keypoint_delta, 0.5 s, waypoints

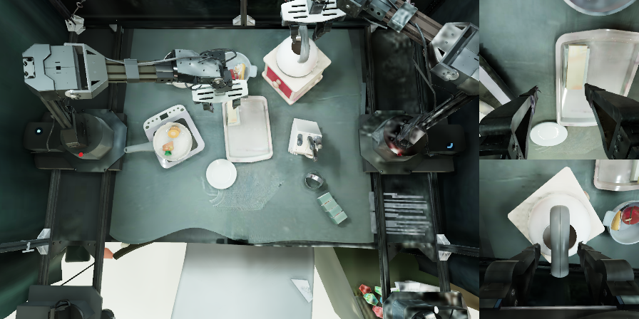R 170 724 467, -1 100 0, -100 -1 -9, 46. L -54 858 323, 1 100 1, 99 -2 13, 55. Camera 946, -1 98 18, 100 1 0

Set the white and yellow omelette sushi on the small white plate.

R504451492517500502484500497 L528555501504500500495500500
